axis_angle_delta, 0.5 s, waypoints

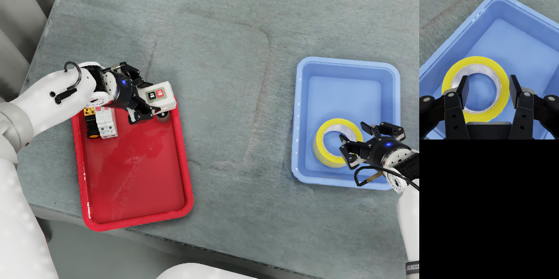R 506 -230 107, 51 44 -74, 69 -72 4, 54. L 482 235 96, 29 -46 -84, 85 52 1, 59. Camera 118 9 1237, 25 6 -97, 24 -97 0

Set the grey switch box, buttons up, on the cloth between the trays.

right position: -5.2 3.6 3.1; rotation: -0.18 -0.22 0.96 24.2; gripper: 5.4
left position: 5.0 -13.6 -1.0; rotation: -0.04 0.01 1.00 18.5; gripper: 1.7
